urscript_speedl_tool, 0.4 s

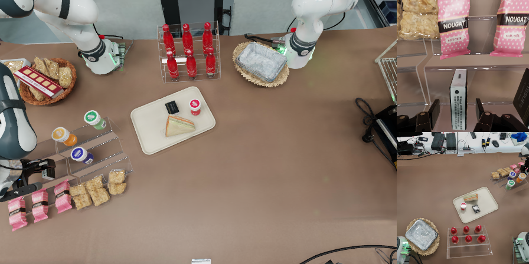R -649 813 189, -8 96 25, -94 0 -33, 56. Camera 949, -4 92 38, 100 4 0

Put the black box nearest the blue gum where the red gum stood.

speedl(in_tool([0.000, -0.001, 0.002, 0.01, -0.01, -0.01]), a=5)
rq_move(202)
